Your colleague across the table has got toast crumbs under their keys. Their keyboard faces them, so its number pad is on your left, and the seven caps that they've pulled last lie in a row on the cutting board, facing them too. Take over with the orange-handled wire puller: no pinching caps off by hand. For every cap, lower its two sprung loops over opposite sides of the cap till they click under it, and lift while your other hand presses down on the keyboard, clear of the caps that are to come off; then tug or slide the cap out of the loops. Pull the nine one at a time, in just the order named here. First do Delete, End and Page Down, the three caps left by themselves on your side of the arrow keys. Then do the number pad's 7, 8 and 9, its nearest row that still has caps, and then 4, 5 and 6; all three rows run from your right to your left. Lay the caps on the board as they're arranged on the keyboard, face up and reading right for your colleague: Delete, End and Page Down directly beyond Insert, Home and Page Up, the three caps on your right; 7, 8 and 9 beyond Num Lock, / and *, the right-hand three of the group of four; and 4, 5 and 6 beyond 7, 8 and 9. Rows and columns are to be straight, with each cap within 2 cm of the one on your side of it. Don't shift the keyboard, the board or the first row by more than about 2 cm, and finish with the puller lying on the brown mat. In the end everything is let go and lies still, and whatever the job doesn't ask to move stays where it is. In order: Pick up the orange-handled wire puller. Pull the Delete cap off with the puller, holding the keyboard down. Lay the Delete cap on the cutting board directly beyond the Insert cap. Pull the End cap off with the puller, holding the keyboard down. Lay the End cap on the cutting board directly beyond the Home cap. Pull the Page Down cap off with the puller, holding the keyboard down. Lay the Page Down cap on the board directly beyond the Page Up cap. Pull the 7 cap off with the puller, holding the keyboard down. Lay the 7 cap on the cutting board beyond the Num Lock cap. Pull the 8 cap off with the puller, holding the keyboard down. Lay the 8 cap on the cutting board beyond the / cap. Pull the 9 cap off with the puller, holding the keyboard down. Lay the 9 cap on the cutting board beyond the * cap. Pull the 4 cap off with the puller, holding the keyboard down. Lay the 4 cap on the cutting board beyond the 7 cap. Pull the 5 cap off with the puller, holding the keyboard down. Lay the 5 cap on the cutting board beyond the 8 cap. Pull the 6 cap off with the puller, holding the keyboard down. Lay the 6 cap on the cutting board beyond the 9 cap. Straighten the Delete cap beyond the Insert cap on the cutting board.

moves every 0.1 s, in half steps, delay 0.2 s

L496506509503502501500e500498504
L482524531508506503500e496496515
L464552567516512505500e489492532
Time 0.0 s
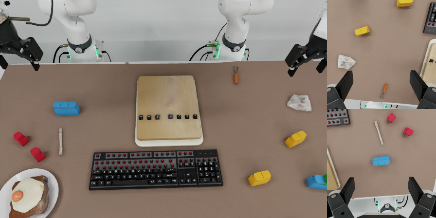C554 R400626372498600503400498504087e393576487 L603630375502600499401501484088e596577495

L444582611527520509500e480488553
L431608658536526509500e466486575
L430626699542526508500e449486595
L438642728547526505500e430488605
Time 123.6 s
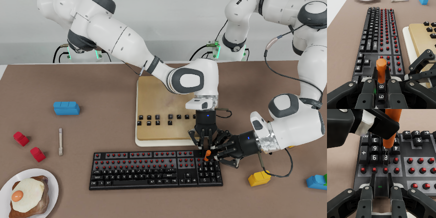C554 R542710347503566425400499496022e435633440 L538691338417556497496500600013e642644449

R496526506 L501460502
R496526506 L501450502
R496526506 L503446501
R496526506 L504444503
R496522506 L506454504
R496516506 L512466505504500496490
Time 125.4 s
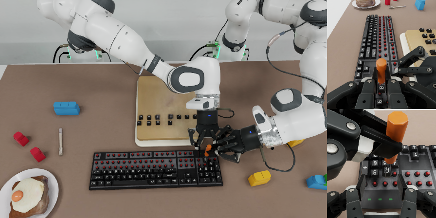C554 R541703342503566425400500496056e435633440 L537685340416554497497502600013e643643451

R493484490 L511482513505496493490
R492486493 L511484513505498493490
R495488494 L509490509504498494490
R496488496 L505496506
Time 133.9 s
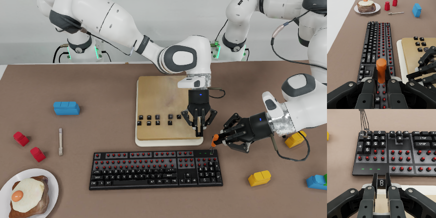C554 R532697365504568426400500494016e422611444 L542672340417556497496500600013e644636453

R424506572 L512536483
R429510563 L510540484
R438514551 L506542486
R445518541501506497490 L506542486
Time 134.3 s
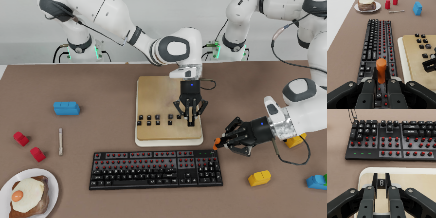C554 R525698374504567426400498494016e418605447 L543676340416555497497500600013e645638453

R456518529501506497490 L504542485
R462516519 L503542483
R471512510 L501540484
R475506504 L498538483
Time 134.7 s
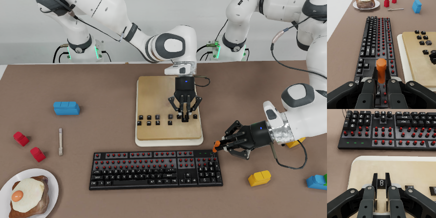C554 R522700379503567426400498495016e416602449 L544681340416554498497499600013e645640453

R476504501 L496532484
R477504498 L496528484
R477506498 L495524485
R478510496 L495520485
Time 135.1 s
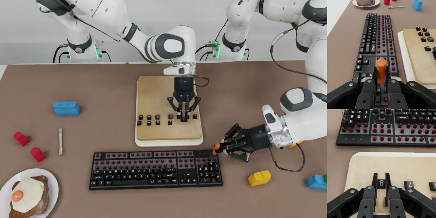C554 R521702380502568426400498495016e416602449 L544685340416554498497499600013e645642453

R478514496 L496516487
R478516496 L497514486
R479518497 L497512486
R479518497 L497512486
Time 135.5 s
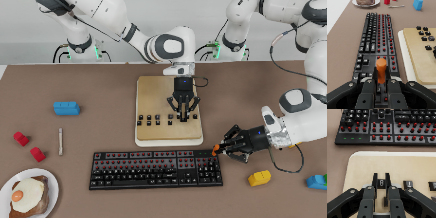C554 R521703380502567426400498495016e416602449 L544685340416554498497499600013e645643452

R479516497 L497512486
R480514496 L496510488
R483512497 L497508490
R485510496 L500504491
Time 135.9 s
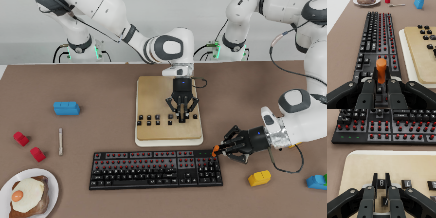C554 R520704380502567426400497495016e416602449 L544687339416555497497500600013e645643452

R485508496 L503500492
R487506497 L504498494
R488502499 L503498496
R493496499
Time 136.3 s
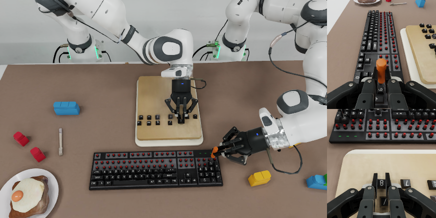C554 R518706379502568426400499496016e416602448 L544687338417555497496500600013e644643452

R496492500
R496490502
R498492501
R498496501
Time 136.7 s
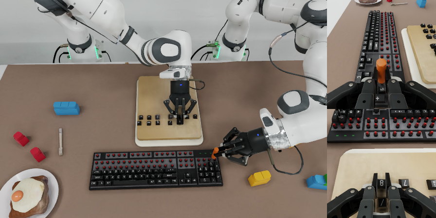C554 R518705379502567426400500496016e415602449 L544687338417555496496500600013e644643451

hold
hold
hold
hold
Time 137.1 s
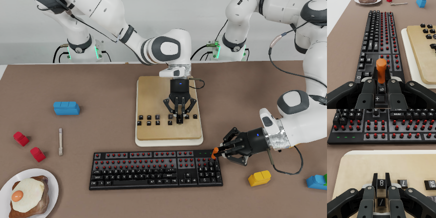C554 R518704379502567426400499496016e415601449 L543687338417555497496500600013e644643451

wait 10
R501504502
R501506502
R501508502502500499514
R501510502502500499506 L499500498
R501508502502500499506
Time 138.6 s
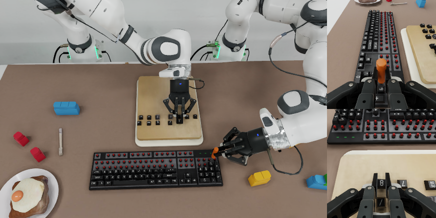C554 R518705379502567426400500496016e415601449 L544687338417555497496500600013e644643451

R501508502
R501502502
R501494502 L499500498501500502490
R500480500
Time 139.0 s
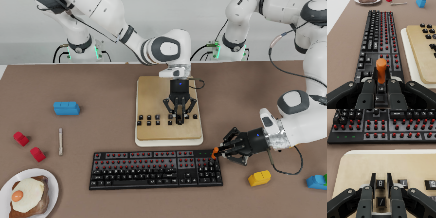C554 R518705379503567426400500496021e415601449 L544687338417555497496500600013e644643451

R500466500
R504456494
R506446486
R512454474
R519464466
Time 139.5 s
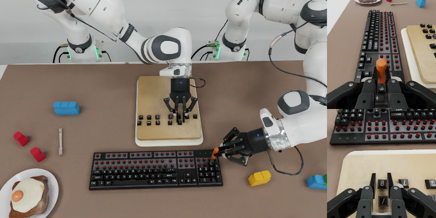C554 R519701379503567426400501497021e415600450 L544687338417555497496500600013e644643451

R529478454
R537488445
R550500435 L498502501
R560512427504498504500 L498504501
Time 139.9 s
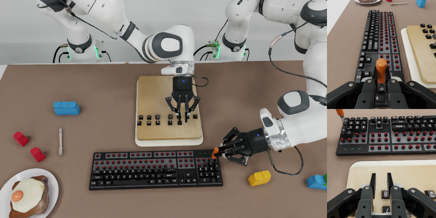C554 R521695373503566425400501497021e416602449 L544687338417555497496499600013e644643451

R566520422506498504500 L498508501
R569524418506500504500 L498508501
R568524417506500504500 L497510499
R565522416504500504500 L497508499
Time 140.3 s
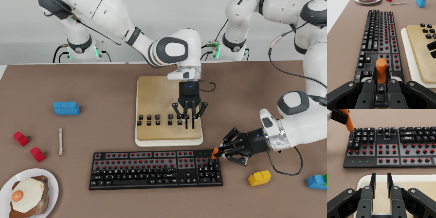C554 R528695365504566425400502495021e420607446 L544688338417555497496499600013e644644451

R558526424503502505500 L499510498
R552530429 L499510498
R542540441503502505500 L501510497
R535546449 L499512498
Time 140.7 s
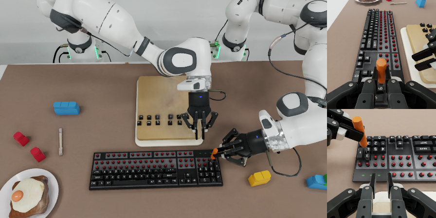C554 R536696355505567426400502495021e426617443 L543689338416555498496498600013e644644451

R522552460 L499514498
R515552468 L499516498
R510540475 L499516498
R508534480 L500516496
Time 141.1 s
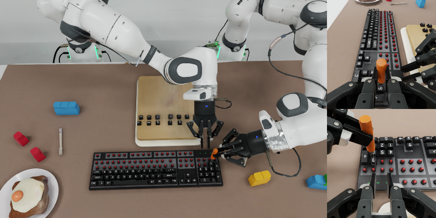C554 R540703350504568427400502496021e431625441 L543690338416555498496498600013e644645451

R507528483496498504500 L500516496
R507522483496498504500 L500514496
R506520486 L500510496
R508518485 L498508496493500499490
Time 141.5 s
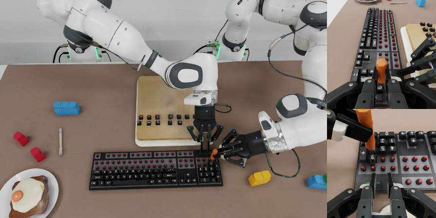C554 R540707350503568427400501496021e432628440 L543691338416555498496497600013e644645451

R508516485 L499506498493500499490
R508516485 L499506498493500499490
R508516485 L498506501
R506518486 L499506503e501490502
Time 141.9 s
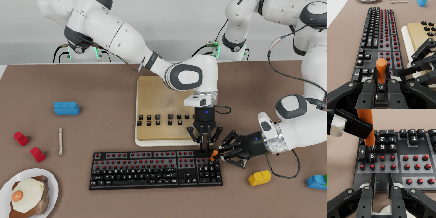C554 R540708350503568427400501496021e433629440 L543692338416555497495498600013e644645451

R507518487 L500504504e501490502
R509518487 L500504504
R509518487 L501504506
R509516487 L503502505
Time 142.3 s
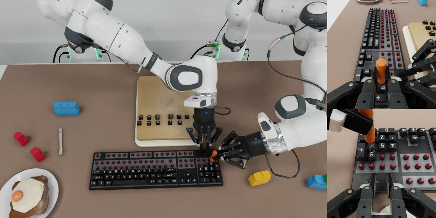C554 R540709350503568427400500496021e433630440 L543692337416554496496500600013e644645451

R509514487 L503502505
R509512487 L503502505
R509510487 L503502505
R508510485 L504502504
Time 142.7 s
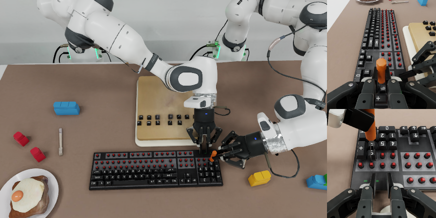C554 R540710349503568427400500496021e433631440 L543692337416554496496500600013e644645451

R507510487 L505502506
R505510493 L505502506
R503510496 L505502506
R500510500 L505502506
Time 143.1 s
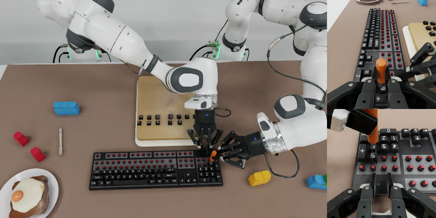C554 R541710348503567426400500496021e434632440 L543692337416554496496501600013e644645451

R499510503 L504502504
R497510504 L504502504
R497510504 L504502504
R497514504 L504502504
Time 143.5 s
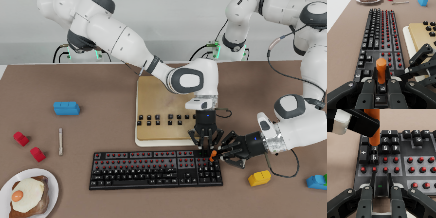C554 R541710347503567425400500496021e434632440 L543692337416554496495500600013e644645451

R497518504 L504502504
R497522504 L505500502
R497526504 L504500500
R497526504 L506496499
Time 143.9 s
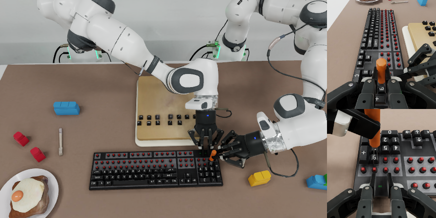C554 R542710347503566425400500495021e435633440 L543692338416555496496500600013e644644451

R496526504 L506490499
R496526504 L506480499
R496526504 L504470500
R496526504 L504460500
R496526504 L503450501
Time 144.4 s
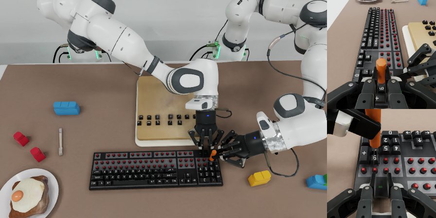C554 R542710347503566425400500495021e435633440 L543692338417555496495500600013e644643451

R496526506 L501446502
R496526506 L499442503
R496522506 L495446503504502504490
R496516506 L489454505504502504490
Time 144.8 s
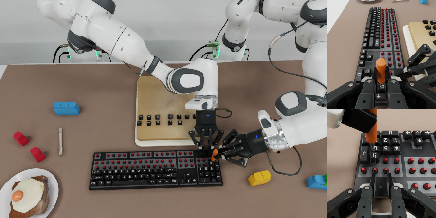C554 R542710347503566425400500495021e435633440 L544688337418556495495502600013e644641452

R496500504504500500534 L480462505505502506490
R496486504504500500534 L474468506505500506490
R494466501504500500534 L469470509507500505490
R495450498504500500521 L464472513507500505490
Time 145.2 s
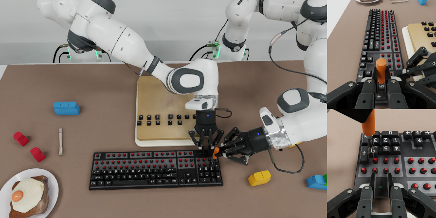C554 R542710347503566425400500495040e435633440 L544687338418557496496502600013e644640452

R495450498504500500509 L467470510505498506490
R492448493 L470470508505498506490
R487452488506500504500 L475468508504498504490
R484454486506500504500 L479468506504496504490
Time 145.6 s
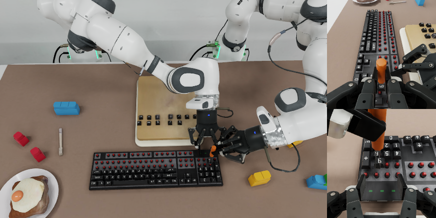C554 R543707345504566425400501496056e435633440 L541687340418557497497501600013e644640452

R485462492506500504500 L482468505504496504490
R488470495506500504500 L486468503503496505490
R489478496506498504500 L487468502503496505490
R490480494506498504500 L490468503503496505490
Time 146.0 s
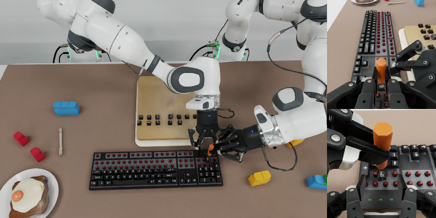C554 R542703342504566425400501496056e435633440 L540687341418557497497501600013e644639452

R491482491506498504500 L490470503504496504490
R493486495506498504500 L493474504504498504490
R493488495507498501500 L495482503
R496488496507498501500 L496492502
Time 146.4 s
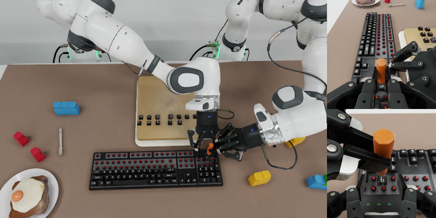C554 R541702340503565424400500496056e435633440 L539683341417555496496500600013e644639452

R497488499507498501500
R499486503507498501500
R501486506507498501500
R502486508507498501500
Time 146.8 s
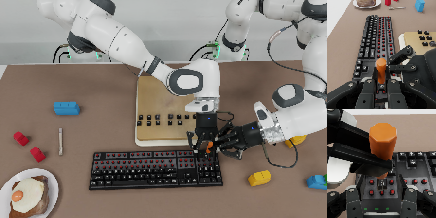C554 R540703338503565424400500497056e435634440 L539683341417555496495500600013e644639452

R502486508507498501500
R503486510507498501500
R502486508
R498488505
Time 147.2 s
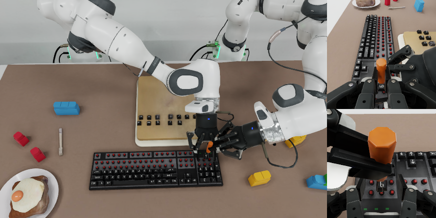C554 R541702339503567426400500496056e435634440 L539683341417555497496499600013e644639452

R495492503
R492496502
R491496500
R492496502
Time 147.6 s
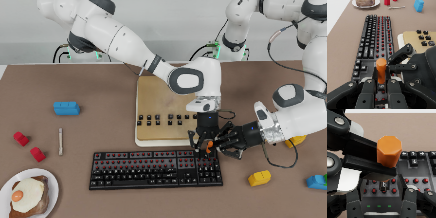C554 R541701339504568427400500496056e435634440 L539683342417555497496499600013e644639452

R495496503
R496496504
R496498504
R496498504
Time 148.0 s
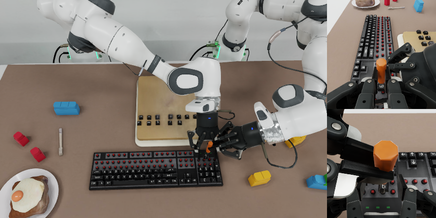C554 R541701339503568427400500496056e435634440 L539683342416555497496499600013e644639452

R496498504
R497498504
R497498504
hold
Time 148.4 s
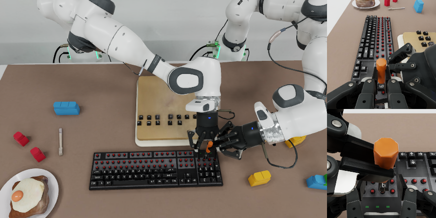C554 R541701339503568427400500496056e434633440 L539683341416555497496499600013e644639452

hold
R496500497500500500460
R496500497499500498460
R497500499499500498460
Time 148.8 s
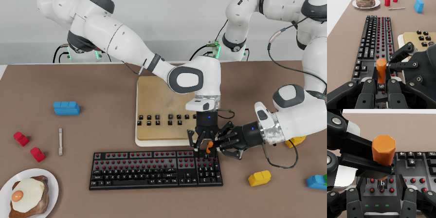C554 R540701340503568427400499496047e434633440 L539683341416555497496499600013e644639452

R499500498499500498471
R502498499499500498486
R502500499499500498495
R502500499499500498495 L501496497
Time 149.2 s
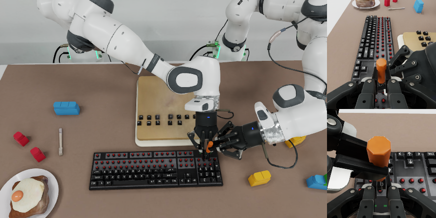C554 R539701340503568427400499496016e434632440 L539683341416555497496499600013e644639452

R502500499499500498495 L501490497
L501472497
L501460497
R502504499 L499458498
R501510502 L499454498
R501516502 L497452499
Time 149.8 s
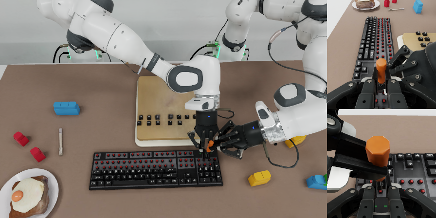C554 R540699339503567426400500496016e434632440 L539680341416554498497499600013e644639452

R499520503 L497450499
R499522503 L497446499
R499526503 L497444499
R499528503 L497446499
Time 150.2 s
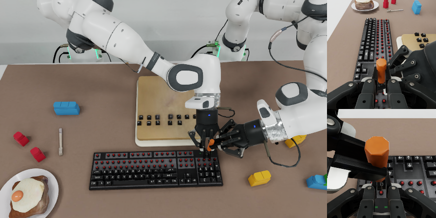C554 R540697339503567426400500496016e433631440 L539679341416554498498500600013e644639452

R497530504 L496444500
R500524500 L499454503
R505506497 L503476505
R509494496 L503490505504498496490
